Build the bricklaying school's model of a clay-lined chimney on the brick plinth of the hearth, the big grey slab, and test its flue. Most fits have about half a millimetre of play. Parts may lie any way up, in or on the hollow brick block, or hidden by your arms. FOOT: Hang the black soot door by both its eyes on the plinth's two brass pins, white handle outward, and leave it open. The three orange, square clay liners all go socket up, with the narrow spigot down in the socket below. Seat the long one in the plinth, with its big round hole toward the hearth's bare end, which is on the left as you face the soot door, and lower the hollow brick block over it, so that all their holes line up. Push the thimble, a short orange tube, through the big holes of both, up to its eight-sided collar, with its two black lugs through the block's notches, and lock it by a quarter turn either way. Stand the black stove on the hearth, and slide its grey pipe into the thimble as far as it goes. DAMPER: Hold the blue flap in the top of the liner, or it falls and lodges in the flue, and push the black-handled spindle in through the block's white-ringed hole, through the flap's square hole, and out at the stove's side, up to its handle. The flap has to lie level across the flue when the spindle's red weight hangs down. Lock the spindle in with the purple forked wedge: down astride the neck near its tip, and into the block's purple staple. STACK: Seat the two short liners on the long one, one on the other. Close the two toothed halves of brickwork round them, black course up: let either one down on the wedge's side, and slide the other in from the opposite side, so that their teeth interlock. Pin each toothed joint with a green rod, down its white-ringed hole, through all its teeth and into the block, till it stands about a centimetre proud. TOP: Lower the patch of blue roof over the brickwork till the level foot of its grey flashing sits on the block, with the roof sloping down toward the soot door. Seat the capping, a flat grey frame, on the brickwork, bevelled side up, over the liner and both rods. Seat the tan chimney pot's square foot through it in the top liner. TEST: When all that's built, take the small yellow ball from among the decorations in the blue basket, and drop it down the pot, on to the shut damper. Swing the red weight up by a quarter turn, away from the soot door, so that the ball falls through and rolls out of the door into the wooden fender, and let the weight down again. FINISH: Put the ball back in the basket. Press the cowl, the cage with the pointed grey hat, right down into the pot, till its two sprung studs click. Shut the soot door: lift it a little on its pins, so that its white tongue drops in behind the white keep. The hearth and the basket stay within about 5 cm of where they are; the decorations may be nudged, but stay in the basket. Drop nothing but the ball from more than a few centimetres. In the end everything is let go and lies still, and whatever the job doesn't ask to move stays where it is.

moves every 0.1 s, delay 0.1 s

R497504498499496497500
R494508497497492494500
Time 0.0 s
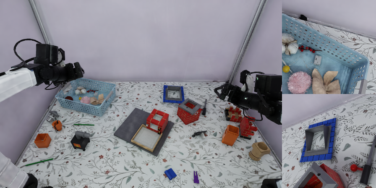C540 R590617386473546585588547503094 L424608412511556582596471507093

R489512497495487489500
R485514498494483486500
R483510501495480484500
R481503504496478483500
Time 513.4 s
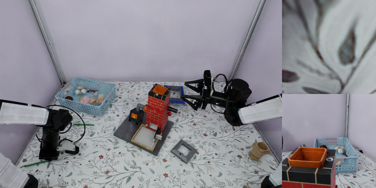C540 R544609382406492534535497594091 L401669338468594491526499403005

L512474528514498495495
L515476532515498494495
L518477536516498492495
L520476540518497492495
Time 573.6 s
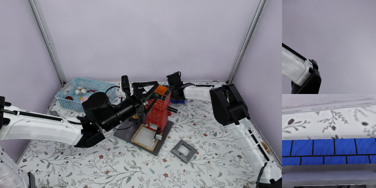C540 R550664450511558581599499488080 L514585354583477550495407465090

R494451484501498506490
R492438482503498510490
R490425480506497513490
R489418478507497515490
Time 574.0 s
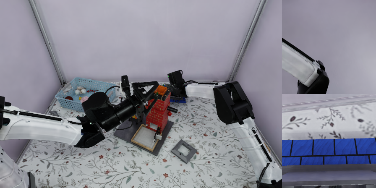C540 R550659447508560579599502488080 L514585354583477550495407465090

R489421474507497515490
R489426473506496515490
R489433470505496515490
R489438469505496515490
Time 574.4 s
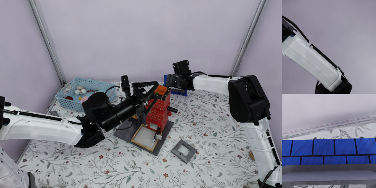C540 R549639442499556583598515491080 L514585354583477550495407465090

R489441468505496515490
R489441468505496516490
R488440468505495516490
R489440467506495517490
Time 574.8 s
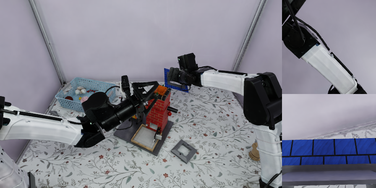C540 R547625435490552585596528494080 L514585354583477550495407465090

R490442466506495517490
R490445465506495517490
R489444466506495517490
R488445466507495518490
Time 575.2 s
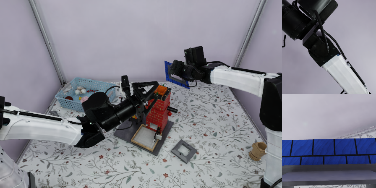C540 R546612427481547586591541498080 L514585354583477550495407465090

R488444464507495519490
R488445463508495520490
R488441461510495522490
R487438459511495524490
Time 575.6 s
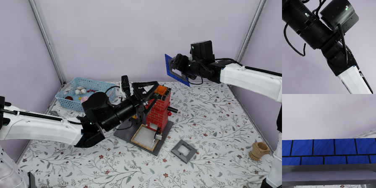C540 R543600418472541587584554502080 L514585354583477550495407465090

R487436456512494527490
R488434453514494529490
R489437451514494530490
R490440449515494531490
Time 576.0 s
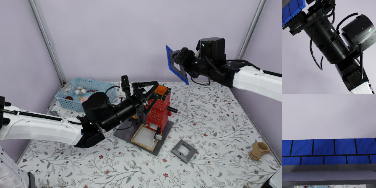C540 R541586407462528588571570509080 L514585354583477550495407465090

R491446450515494531490
R492451450515494531490
R495460463513496524490
R497464463513496525490
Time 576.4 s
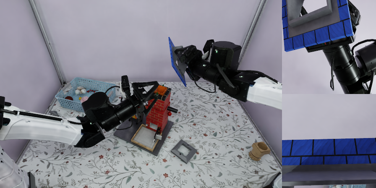C540 R538576393453510588552584519080 L514585354583477550495407465090

R500467461514497526490
R501475454513496528490
R501475450514495529490
R502479453514496529490
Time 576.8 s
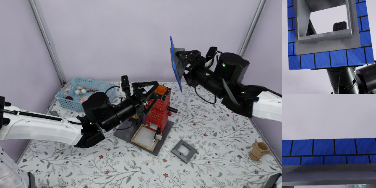C540 R535575382448495585534590526080 L514585354583477550495407465090

R504485458513496527490
R506486469510498522490
R507489476508499517490
R507489480507499514490
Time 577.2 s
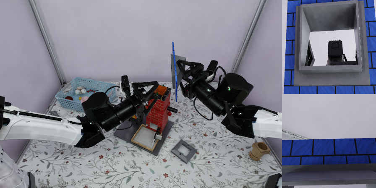C540 R533577372447480582517593533080 L514585354583477550495407465090

R506494481505499511490
R504499482504498508490
R504497485504498507490
R504497487503499506490
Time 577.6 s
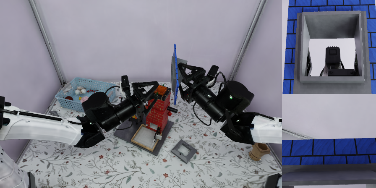C540 R533578369447476581511593535080 L514585354583477550495407465090

R504498488502499505490
R502500489502499503490
R502503489501498502490
R502503490
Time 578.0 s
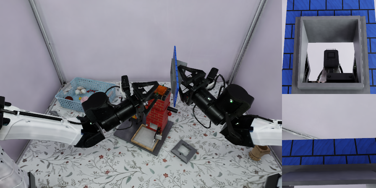C540 R532579368447475581509593535080 L514585354583477550495407465090

R503501491502499503490
R503498491502499503490
R503496492502499503490
R503496493502499503490
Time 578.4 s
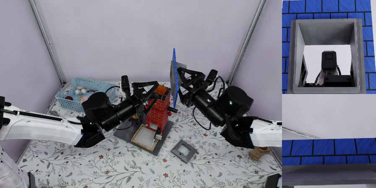C540 R532581367446476581510593535080 L514585354583477550495407465090

R503496493502499503490
R503496493502499503490
R503496493502499503490
R503495494502500502490
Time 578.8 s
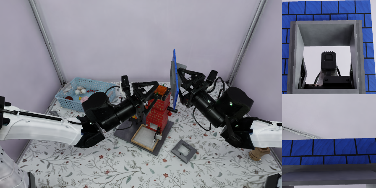C540 R532581366446475580509593535080 L514585354583477550495407465090

R503494496
R502495498
hold
R500502501
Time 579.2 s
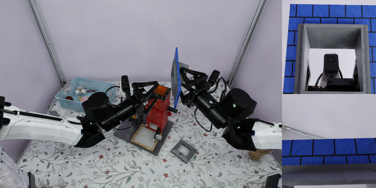C540 R533579365446472580506593537080 L514585354583477550495407465090

R500503501
R500503501
R499503501
R499503501
R500502501
R499502501
R499502501
R499502501
R499502501 L502501501
R499502501 L505502502499500501500
R499502501 L510500505
R499502501 L516499508499501502500
R499502501 L520502510499501503500
R500502501 L520507511498501505500
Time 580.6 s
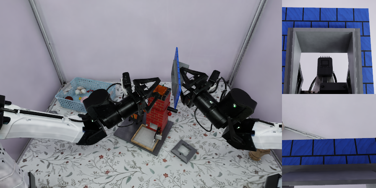C540 R533579365447472580506593537080 L516582355583474550493407464090

R500502501 L516510509498501505500
L514509508499500504500
L512509507499500504500
L512508507499501503500
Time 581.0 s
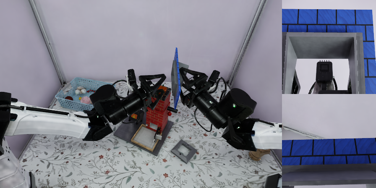C540 R533580365446473580507593537080 L520580357583475550494407464090

L512508507499500503500
L510508506500500503500
L509507506
L509507506
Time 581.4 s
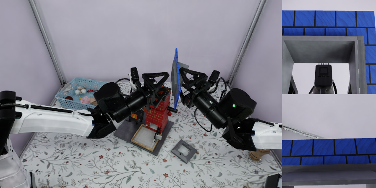C540 R533580365446473580507593537080 L522580358583475550494407464090

L508507505
L506508505
L505511504499500503500
L505512504499501503500
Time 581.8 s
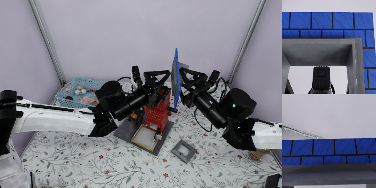C540 R533580365446473580507593537080 L523578358583475550494407464090

L504511504
L504510504
L503509503
L502505501
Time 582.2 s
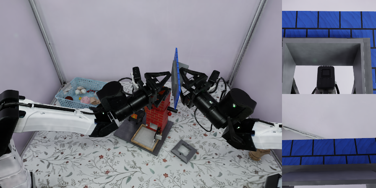C540 R533580365446473580507593537080 L524580359583477550495407465090

L501502500
hold
hold
hold
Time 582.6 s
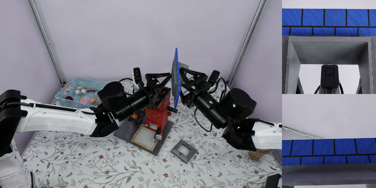C540 R533580365446473580507593537080 L524582359584478549496406465090

L500499500
L500499500500499499500
L502500501
L504502502
L506501504
L506499504
L506496504
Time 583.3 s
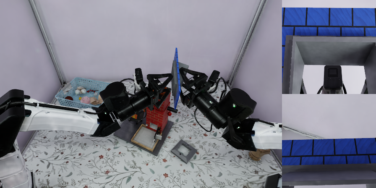C540 R533580365446473580507593537080 L526583360584478549496406465090

L506494504
L505495503
L504497503
L503499502
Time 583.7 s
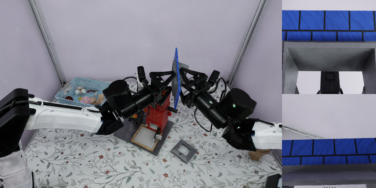C540 R533580365446473580507593537080 L528581361584476549495407464090

L502500502
L501501501
hold
L500502501
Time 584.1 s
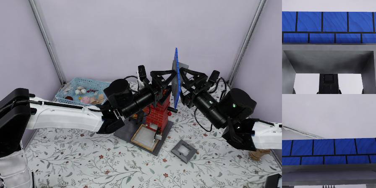C540 R533580365446473580507593537080 L528580362584476549495407464090

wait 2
L500501500499500500478
L500501500500500500479
L500501500500500500487
L500500499500500499490
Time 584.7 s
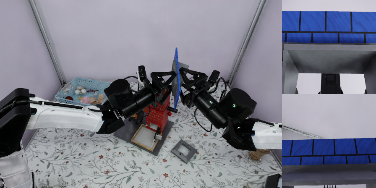C540 R533579365446473580507593537080 L528581362584477549495407465080

L500500499500500499490
L500500499500500499490
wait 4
R499500500500500500514
R499500500500500500514
R500501500500500500512
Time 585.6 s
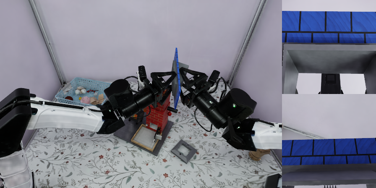C540 R533579365446473580507593537087 L529581362584477550495407465080

L498496499
R502501499 L498495499
R504502496500501500500 L498495499
R508506490 L498495499
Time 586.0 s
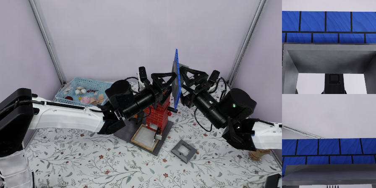C540 R533580365446473580507593537092 L529582362584478550496406465080

R513509484499501499500 L498495499
R514510476499498496500 L498495498
R513509472499496494500 L498495499
R512507476499493489500 L499496499
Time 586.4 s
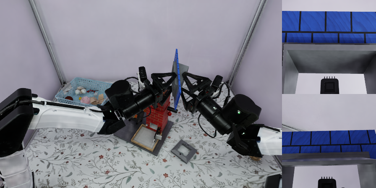C540 R536583361445474580508593536092 L529582362584477550496406465080

R510508481499491484500 L499496499
R512497487501490482500 L499496498
R516488490504490482500 L499497499
R510490493503492486500 L499497499
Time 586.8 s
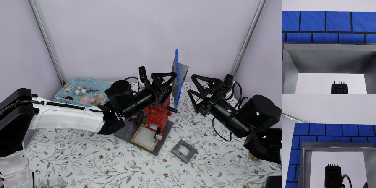C540 R542580355439477576514591538092 L529582362584477550495407465080

R509480489507491487500 L499497500
R510477486510491487500 L499497499
R512478486514491486500 L499497499
R514477486518493487500 L499497499
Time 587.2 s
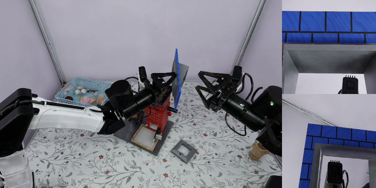C540 R547575354432479571521587545092 L529582362584477550495407465080

R505493489519492486500 L499497499
R498507493518492486500
R493521500515493486500
R490531504513494487500
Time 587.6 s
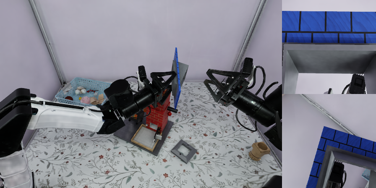C540 R550572352427476564527575560092 L528581362583476550495407465080

R487537508511495489500
R488536510510496490500
R489531511511496492500
R491526511511497494500
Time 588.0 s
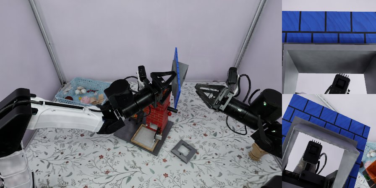C540 R546588356421484559534569564092 L528581362583476550495407464080

R492521511512497495500
R491521512511497496500
R492522514510498496500
R492524515509498496500
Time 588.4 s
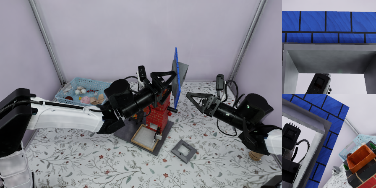C540 R543599361418488556536564567092 L528581362583476550495407464080

R494525514507498496500
R495525513505499496500
R497519509504499497500
R498513506502499498500
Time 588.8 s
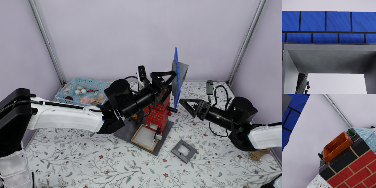C540 R540611367416493554539562568092 L528581362583476550495407464080

R500504503503500499500
R502498501503500500500
R502496500503500500500 L502509502500500507490
R502496500 L503516504501499513490
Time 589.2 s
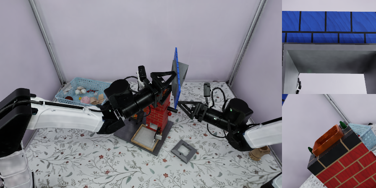C540 R539614368416494554539561568092 L528581362584476550495407465080

R502497500 L503518506502498520490
R502497500 L501515507505497525490
R501497500 L496503510508496527490
R501497500 L492490513510495527490
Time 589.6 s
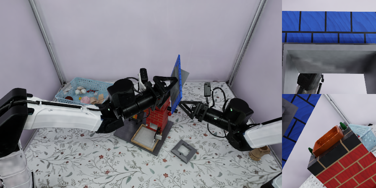C540 R540614368416494554540561569092 L529587363585491551511407465080

R500498499 L489484516511495527490
R500498500 L488484516511495528490
L488489516511495529490
L487494516511495531490
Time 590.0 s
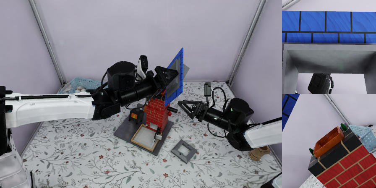C540 R540613368416493554540560569092 L527581366584504554531415458080

L486497517511494531490
L485497518511494531490
L485500519511494530490
L487506521510493531490
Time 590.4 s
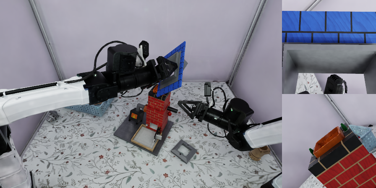C540 R540613368416493554540560569092 L524574369579516559551429451080

L489516523509493532490
L492524524509493533490
L492530524509493533490
L492529523509493531490
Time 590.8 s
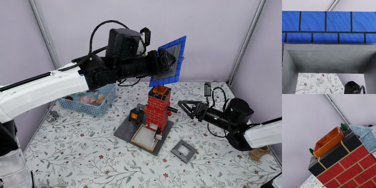C540 R540613368416493554540560569092 L522571372571526565567447448080

L493529522509493529490
L494528520510493527490
L496531519509494525490
L497533517509494524490
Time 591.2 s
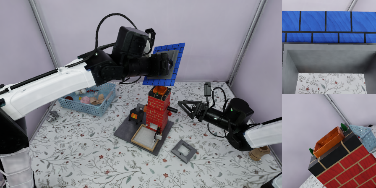C540 R540613368416493554540560569092 L520576377560535572580468449080

L499535516508495521490
L501535514507495519490
L503536511505497516490
L504539509503498513490
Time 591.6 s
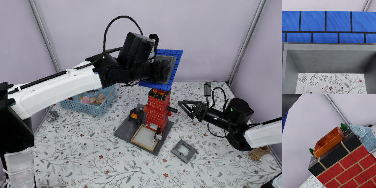C540 R540613368416493554540560569092 L519582381551538577586484451080

L504538508502498511490
L504533507501499509490
L505526506501499506490
L505523505501499505490
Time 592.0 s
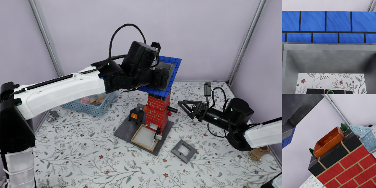C540 R540613368416493554540560569092 L518589381547542578587491451080

L504524505501499505490
L504521505501499505490
L503520504500499505490
L502519504500500505490
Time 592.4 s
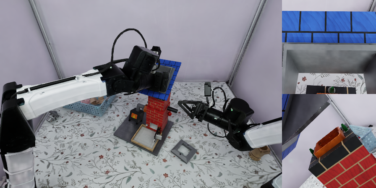C540 R540613368416493554539560570092 L518592381547542578587493452080

L503518504500500505490
L503517503500500505490
L503513503501500504490
L503513504501500504490
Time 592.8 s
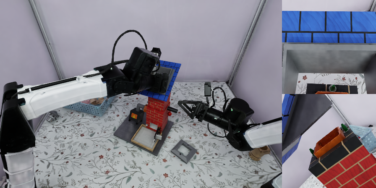C540 R540613368416493554539560570092 L518594382546543577587493452080

L503513504501500504490
L503512504500500504490
L502512503500499504490
L502511503500499503490
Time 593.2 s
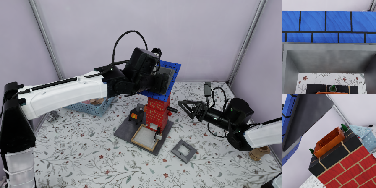C540 R540613368416493554539560570092 L519595382546543578587494451080

L501507502
hold
hold
hold
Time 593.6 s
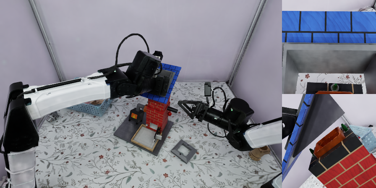C540 R540613368416493554539560570092 L519597383544544578588497452080

hold
L500501499
L500504499
L500506499
L499506498
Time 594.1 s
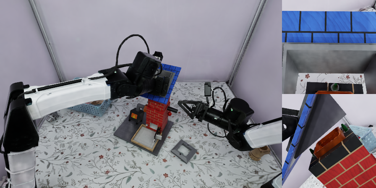C540 R540613368416493554539560570092 L519599382544544578588497452080

L499505499
L499505499
L498502498
L497499496
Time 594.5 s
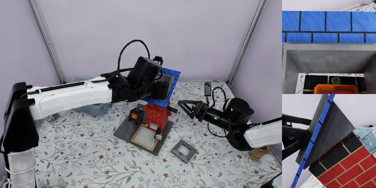C540 R540613368416493554539560570092 L519603382544546577588498452080

L496500496
L495503496
L495504496
L495504496
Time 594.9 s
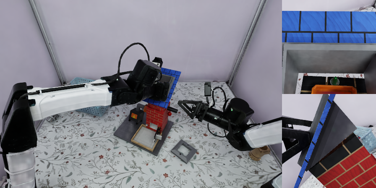C540 R540613368416493554539560570092 L520603382545542579588496452080

L497504497
L500505497498501502490
L502505497498501503490
L505504497497501503490
L505505497497501505490
